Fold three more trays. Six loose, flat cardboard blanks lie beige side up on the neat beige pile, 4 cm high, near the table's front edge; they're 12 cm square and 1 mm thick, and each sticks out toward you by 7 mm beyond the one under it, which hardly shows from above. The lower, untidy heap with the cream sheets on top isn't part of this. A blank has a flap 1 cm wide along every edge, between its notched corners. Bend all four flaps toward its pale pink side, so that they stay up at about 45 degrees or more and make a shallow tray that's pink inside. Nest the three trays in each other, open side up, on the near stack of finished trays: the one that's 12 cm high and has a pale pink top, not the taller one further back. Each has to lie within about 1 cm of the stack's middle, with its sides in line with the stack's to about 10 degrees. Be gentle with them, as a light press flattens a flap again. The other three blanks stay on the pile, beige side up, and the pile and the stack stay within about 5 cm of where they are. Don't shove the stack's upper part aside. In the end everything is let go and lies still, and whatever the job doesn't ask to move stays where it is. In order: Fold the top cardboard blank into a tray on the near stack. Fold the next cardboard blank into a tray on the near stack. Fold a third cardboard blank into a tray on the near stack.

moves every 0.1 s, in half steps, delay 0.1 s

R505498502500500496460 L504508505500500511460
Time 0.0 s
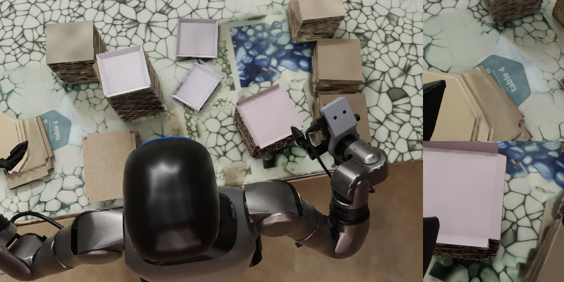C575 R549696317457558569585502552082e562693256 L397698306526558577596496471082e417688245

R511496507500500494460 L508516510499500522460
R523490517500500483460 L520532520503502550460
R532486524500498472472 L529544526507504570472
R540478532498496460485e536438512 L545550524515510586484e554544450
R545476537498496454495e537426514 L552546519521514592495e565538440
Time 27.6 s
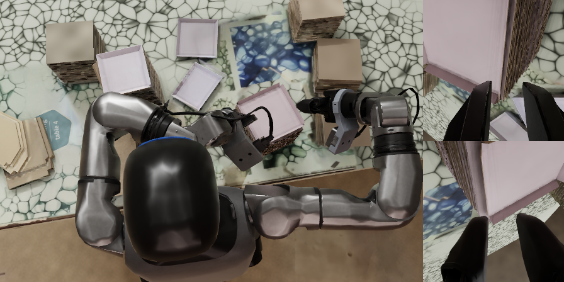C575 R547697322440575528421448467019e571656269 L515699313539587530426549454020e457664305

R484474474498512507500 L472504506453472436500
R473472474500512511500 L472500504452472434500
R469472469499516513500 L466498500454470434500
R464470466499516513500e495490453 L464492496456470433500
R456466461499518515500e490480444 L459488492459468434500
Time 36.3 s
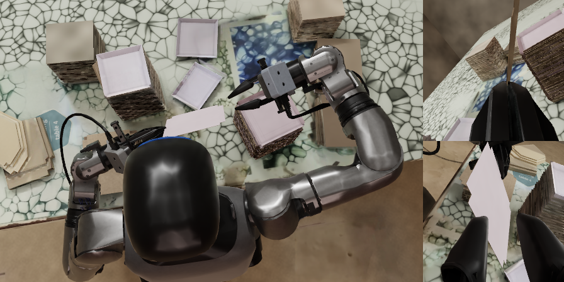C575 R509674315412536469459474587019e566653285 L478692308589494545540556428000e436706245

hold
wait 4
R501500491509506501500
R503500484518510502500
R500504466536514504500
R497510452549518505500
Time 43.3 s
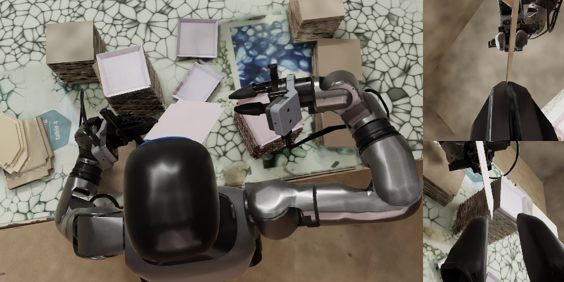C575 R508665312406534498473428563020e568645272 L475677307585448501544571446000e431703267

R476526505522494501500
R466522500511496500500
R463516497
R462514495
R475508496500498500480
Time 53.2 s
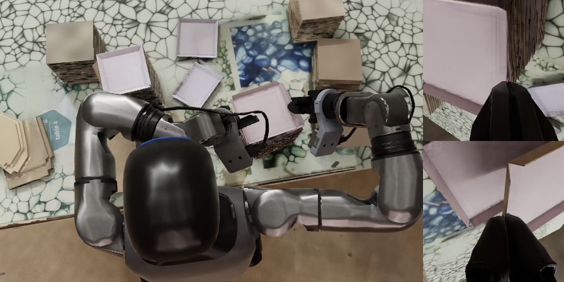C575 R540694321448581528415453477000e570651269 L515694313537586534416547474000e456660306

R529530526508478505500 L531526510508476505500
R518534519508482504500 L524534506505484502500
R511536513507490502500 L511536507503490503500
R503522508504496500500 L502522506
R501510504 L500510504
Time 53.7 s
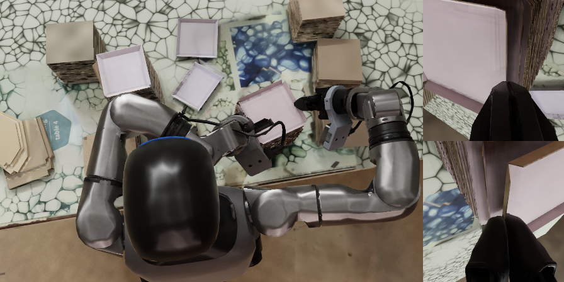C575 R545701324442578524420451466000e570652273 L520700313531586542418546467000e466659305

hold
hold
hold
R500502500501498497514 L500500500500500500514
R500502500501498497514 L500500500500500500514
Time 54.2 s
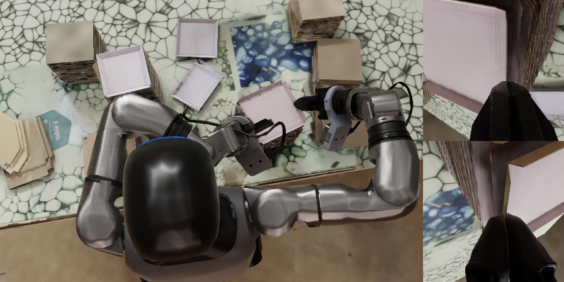C575 R545702325442577525420451465002e570652273 L520701314530585542417546467002e466660305

R499502498499500498510 L499500503500498500510
R499502496 L497500503
R497500497
hold
hold
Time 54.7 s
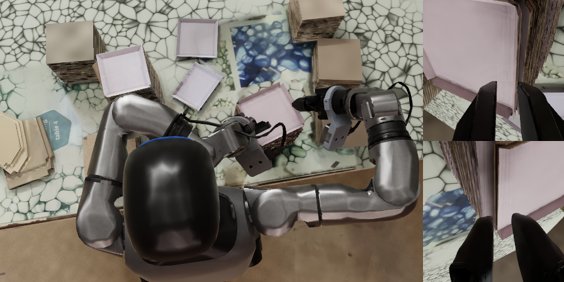C575 R545702325443578525419452465013e570652273 L520701313530585542417546467013e466660305

R507488495 L493486494
R514478493 L488470485
R519468489501502502507 L484470491484494480508
R522462485503504501507 L480482499467486461508
R510464481503506503500 L476500505452480445500
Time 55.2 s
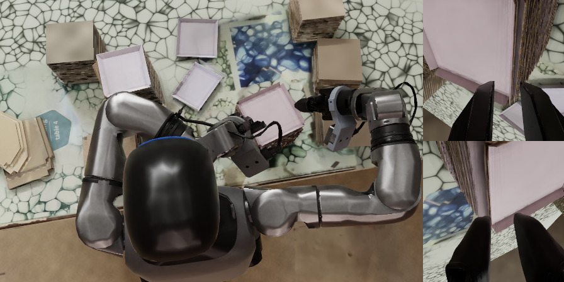C575 R546698323441577524420450466018e570652271 L518698313534586539421548461018e462661304

R499470479501508504500 L481502505449478438500
R483474476500508506500 L478504504450476433500
R476472475501510508500 L476500505452476433500
R470472471502512510500 L468496501455474431500
R465470468502514512500 L465494498457472430500
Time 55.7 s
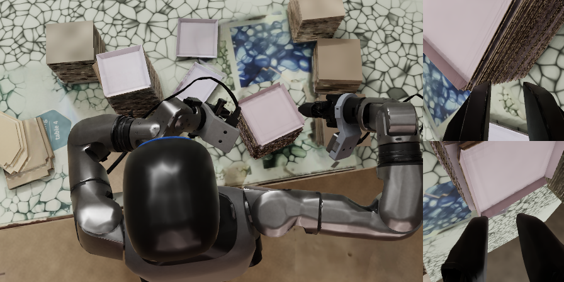C575 R546692318441575531419448472019e571653264 L510703315565574517461552424021e442683298

R456468463501514515500 L457490492459470430500
R451466460502514516500 L453486489459468430500
R455472463501514515500 L443484483462464431500
R461476470500512513500 L436484477462462431500
R473484484501506508500 L422484467465458434500
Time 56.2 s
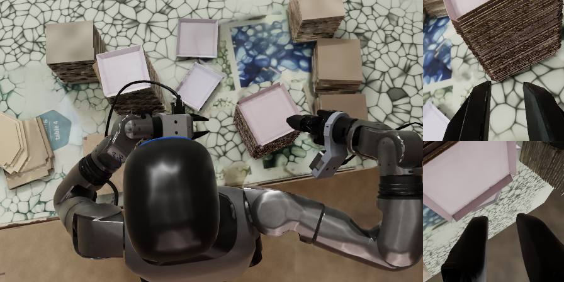C575 R538686311440569539421442481019e569653253 L497706313589542520509527404021e431700272

R487490494 L413482460468454435500
R496496500 L402478447472450440500
L396474438473446444500
L390476427475442450500
L388476422477442455500
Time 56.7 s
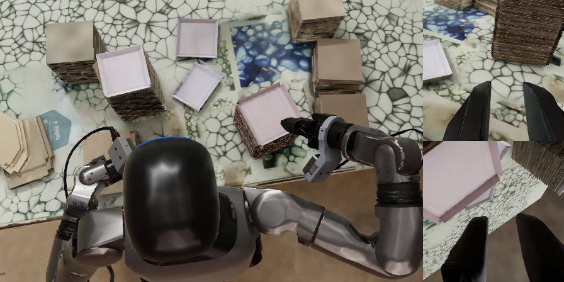C575 R536684309438568540422440481019e568652250 L474708302585515551553485416021e432699236

L389482417474438458500
L390492415470436460500
L408504425466436455500
L425514434463438452500
L453522453461444446500
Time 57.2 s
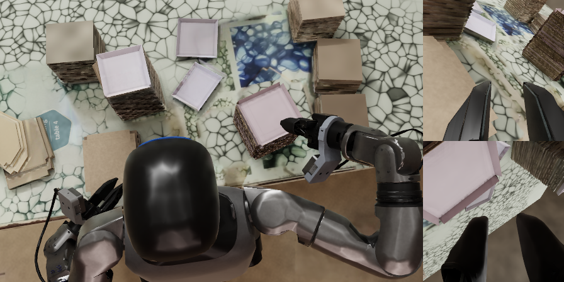C575 R535684309438568540422440481019e568652250 L451710283555512582575449457021e444682213

L472530465460450442500
L491526482471462451500
L501520491480474463500
L504508494489486476500
L507502495493492486500
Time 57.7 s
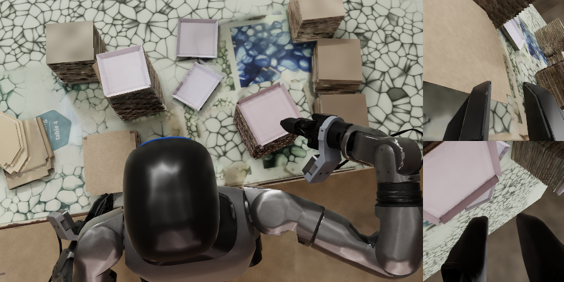C575 R535685309438568540422440481019e568652250 L445715279534518592563423492021e450678210

L506498493497496491500
L507496495498496494500
L505496496500498494500
L507496495500498494500
L503496497
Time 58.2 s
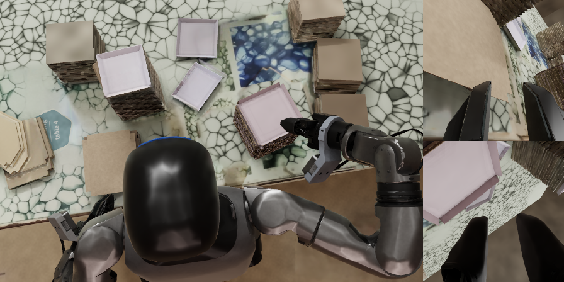C575 R535685309438568540422440481019e568652250 L446716278533519592561421495021e450678209

L503496497
L502498499
hold
hold
hold
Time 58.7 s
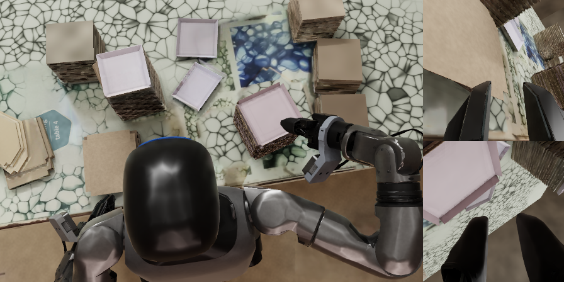C575 R535685309438568540422440481019e568652250 L446715278533518593559419495021e451677209

hold
L499502498498496494500
L499506498495492487500
L500514494493480469500
L498522490487470454500
L498526490485462442500
L500528494484460433500
L499528503485462435500
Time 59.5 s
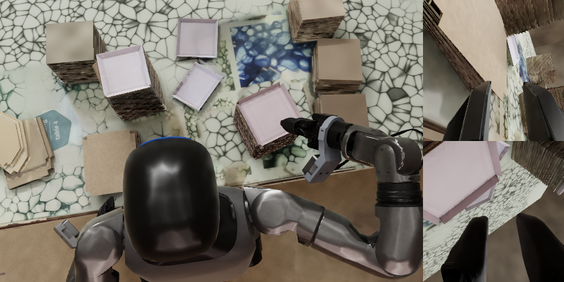C575 R535685309438568540422440481019e568652250 L446719277520517597534406510021e454678209

L498526511486464439500
L498516522491476459500
L498510529495486474500
L501504519498496488500
L504500511500498494500
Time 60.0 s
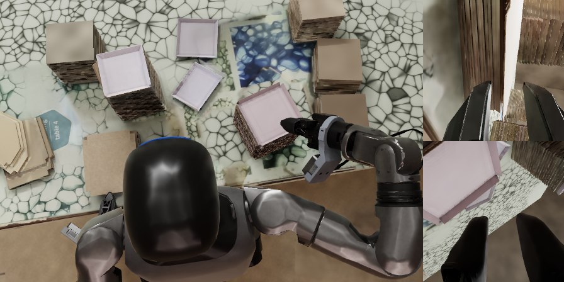C575 R535685309438568540422440481019e568652250 L445723280506520598499402520021e456681210

L503500503
L503500503
hold
hold
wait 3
L500496500500500500479
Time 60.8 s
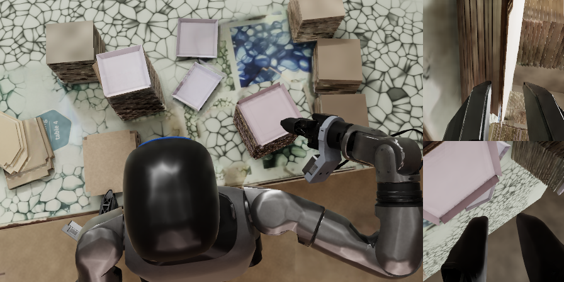C575 R535685309438568540422440482019e568652250 L445723281505520598497402521021e457682211

L500494500500500500479
L500492500500500500492
L499492498
R496502501 L499484496
R494502502499502503500 L497474497
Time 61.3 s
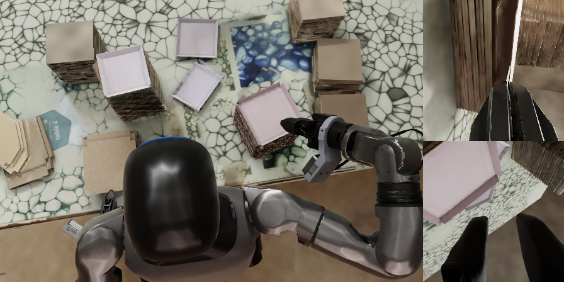C575 R536685309438568540422440482019e568652251 L445722281505520598497402520000e457681210

R477508508484508510500 L500456504509514518500
R460512513472512517500 L502444512519526535500e493494498
R451510518467514521500 L509444520529540555500e484510504
R449504519472514521500 L513452525533544567500
R452500520471514519500 L517458530535548572500
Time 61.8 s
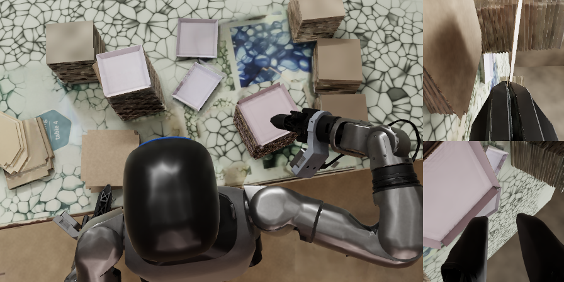C575 R530688311436569533427432499019e568647256 L446711284518510598519402506000e455680210

R451498518471514519500 L518462532538546574500
R453498517467514521500 L521468535538544574500
R456496518467516521500 L525472538540542575500
R454494519461514523500 L530476542543540576500
R453492517459514522500 L534478547543540576500
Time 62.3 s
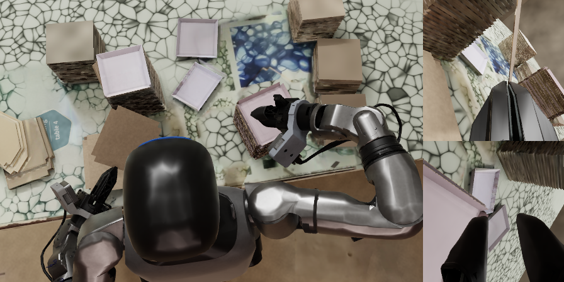C575 R520690314430568522437427526019e568644266 L451703292549499587561428466000e446687215

R453486517453514524500 L543482552547536574500
R454482515449514523500 L550486554548534572500
R454472513443512525500 L559492555556528567500
R457466510437510525500 L565496555560526565500
R467454504435504526500 L569496543569524555500
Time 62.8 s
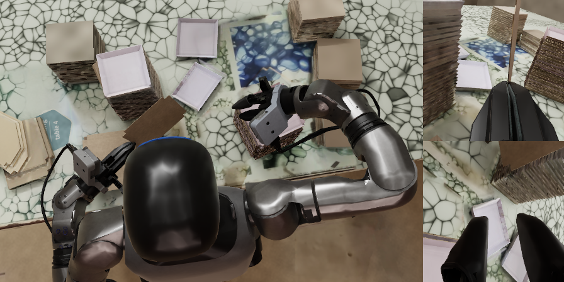C575 R511689316421561502452437561019e568648278 L462699304570500571570485431000e438698228

R477448496432498525500 L572496529574524550500
R492440490440492522500 L564488506575526541500
R500438487447488517500 L558480489574528539500
R504446488464488513500 L540480481557524528500
R505456490478490510500 L527484481544518520500
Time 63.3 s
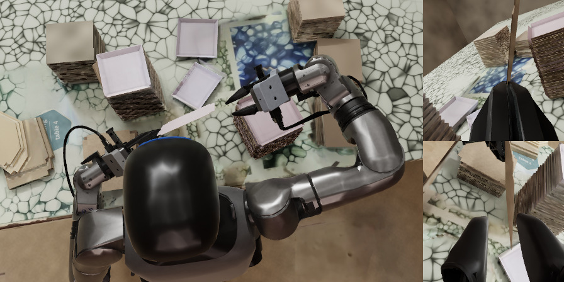C575 R508680314414544473457467584019e566653285 L475696308583491554553544427000e439706239

R502472495492494507500 L514490491523510511500
R497480499500496504500 L506496498511504507500
R496486500505496502500
R496488500505496502500
R496488500505498502500
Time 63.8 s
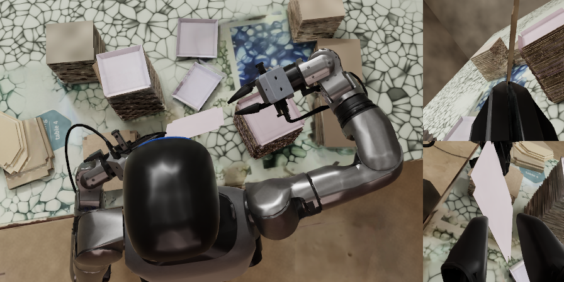C575 R509677313414539467456474586019e566653286 L478694306587489548546557431000e439706241

R496488501505498502500
R498492501
R500496500
R499498498
hold
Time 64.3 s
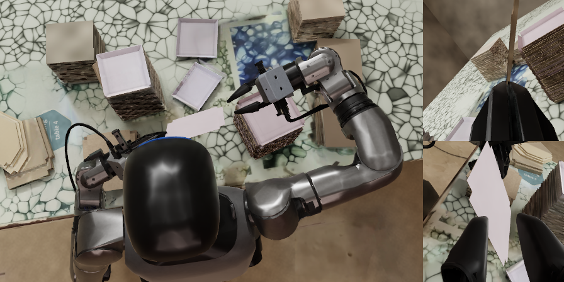C575 R508676313414539467455472585019e566653285 L478694306587489548545558432000e439706241

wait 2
R502500493511504502500
R503500484520508503500
R505504466537514503500
R500510453547516506500
R493512451545514507500
R480518452534506507500
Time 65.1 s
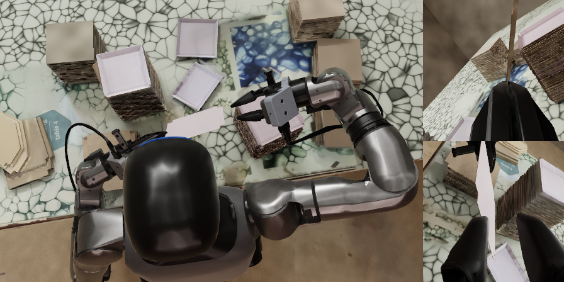C575 R509675310410542489466449579019e568646276 L478694306587489548545558432000e439707241

R469524469518504504500
R462528478508500499500
R462530489
R466528493
R479520495497500499480
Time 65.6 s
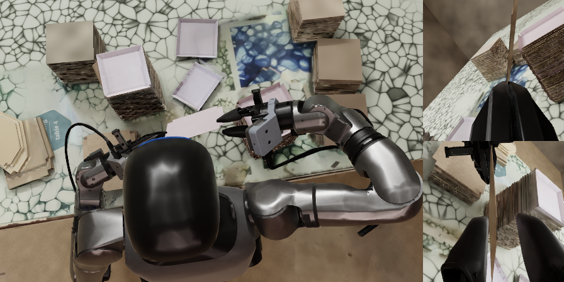C575 R502678305409540497470437572019e568644271 L478694306587489548545558432000e439707241

R490514497497500499480
R499510498497500499492
R499508498
R499508498
R499508498
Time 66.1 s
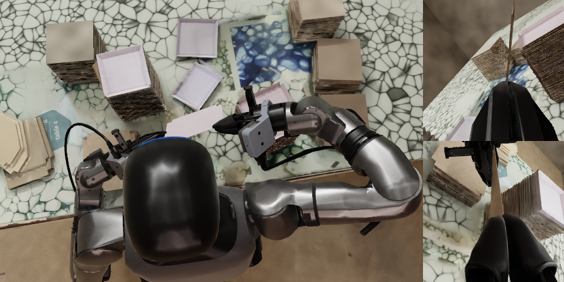C575 R501679305409541497470437572000e568645273 L478694307587490548545558432000e439707242

R504506499490504497500 L505494502511502502500
R508504497486506497500 L507490506521502505500
R515502499470512494500 L512482515547500511500
R520500501461516493500 L516474522565500514500
R523500504453520494500 L518470525579500518500
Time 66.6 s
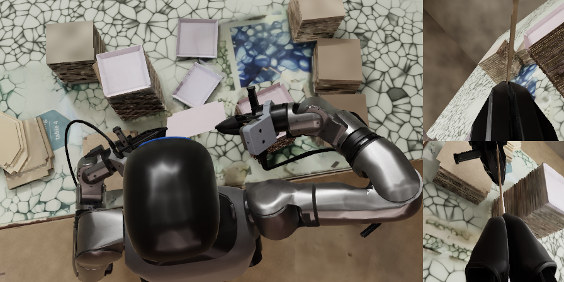C575 R502680305410542497472446579000e568644272 L479693309587486547542570442000e440708246

R524504506451518495500 L520468525582500521500
R517504506460514496500 L517476517563500515500
R513502506471510498500 L512482510544500509500
R505502502485504499521 L507490502523500504500
R503500501492502501521 L504492500513500500500
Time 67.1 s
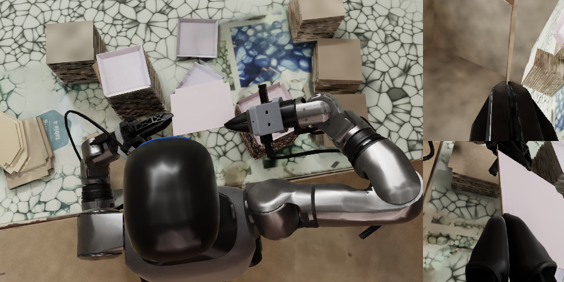C575 R506680306410544495480471594003e567642271 L482688314590478538531593481000e444710258

R500498500496500501514
L499498503
L499498503
L499498503
L499498503
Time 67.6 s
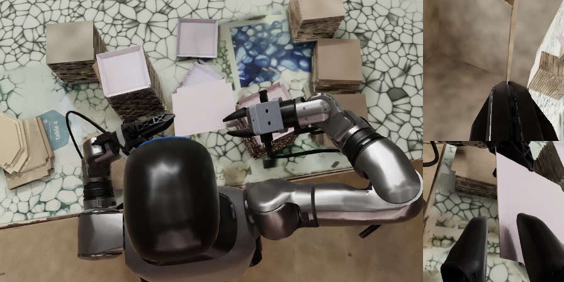C575 R506680305410543493480473594020e567642271 L482688313590476537531594484000e444711259

R518498504
R532496507
R533466496499510496500 L492488495492516490500
R524440483495518491500 L481478488484532478500
R491418476495512498500e484474433 L475466477477548466500
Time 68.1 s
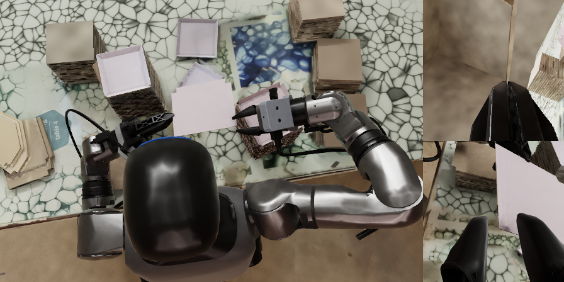C575 R511677306411546497483474595020e566641269 L481687313591475534532593481000e442710260

R462414478496500506500e493494462 L473462474474554458500
R457422494504486518500 L473462472473554457500
R465434509509476524500 L476464475474550458500
R479454518513476525500 L482474481480536469500
R493468522516480520500 L487482488486524480500
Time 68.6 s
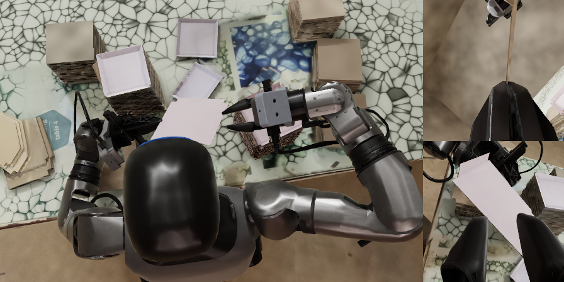C575 R504661303408537491479472594020e566639265 L477680308589455505542577451000e432704266

R501486515510490511500 L492492495494510489500
R502494510508496504500 L493496498
R504500505 L496498501
R503502503
hold
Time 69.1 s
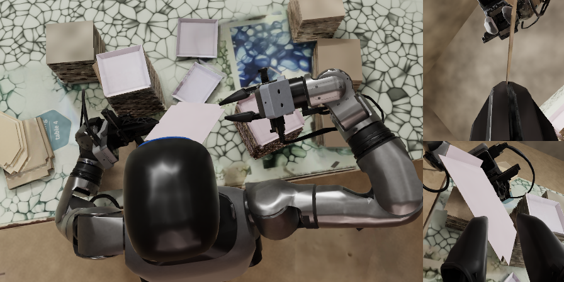C575 R504658305406531486475465591020e567642270 L476679307586449501543571445000e431703267

hold
hold
hold
hold
hold
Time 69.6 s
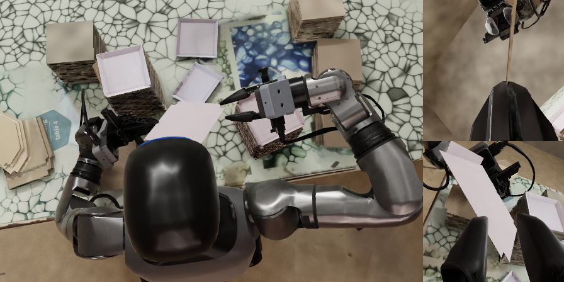C575 R504658306406532486475465590020e567642270 L475678307586449501543571445000e431703268

hold
R503504503509500501500
R507508506515498501500
R515522518537494501500
R520532525556492503500
R519540527567488503500
R516540526566488501500
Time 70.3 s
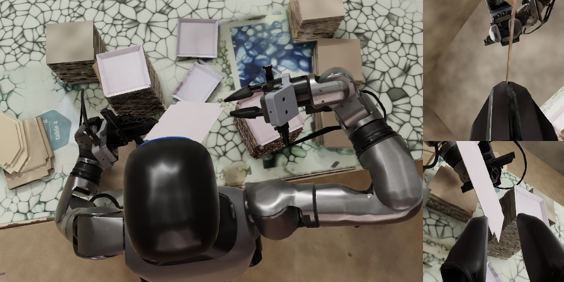C575 R506662309406534492473444578020e567644272 L475678307586449501543571445000e431703268

R502536518553490500500
R494532513540492500500
R476526505522494501500
R467522502511496500500
R463516499
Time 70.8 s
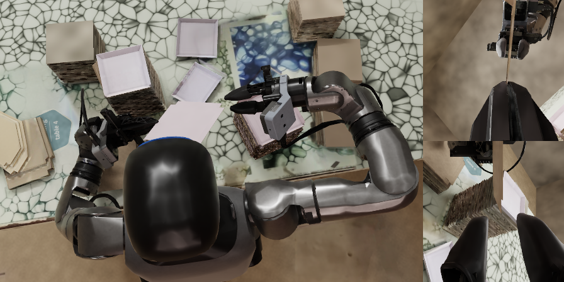C575 R506669313407536498469422554020e568647276 L475678307586449501543571445000e431703268

R464512496
R476504498501500502480
R486500497501500502480
R492498496501498502492
R495496498
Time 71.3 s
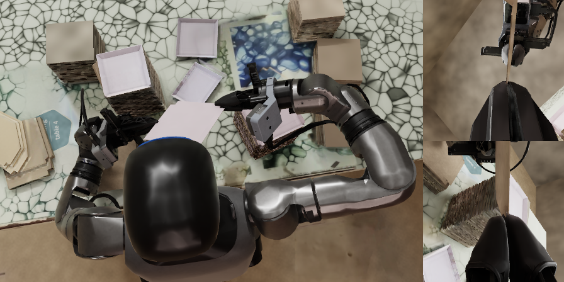C575 R501672313407536498469421553000e568648278 L475678307586449501543571445000e431703268

R495496498
R494496496
R494494496503498501500 L500496500492506501500
R497492497506496498500 L501492502485510501500
R498484494510492492500 L500482504467522502500
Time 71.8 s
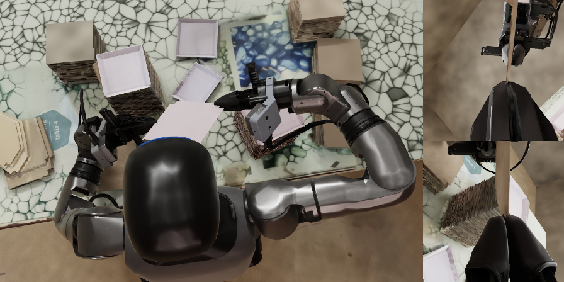C575 R501672313407536498468421553000e568648278 L475678307586449501543571444000e430702268

R499480492514490486500 L499474509452530503500
R497472491515486484500 L498466511437538502500
R495468487517484481500 L499464513430540500500
R494464485515482482500 L498464511430540500500
R494464483513482484500 L497464510434540501500
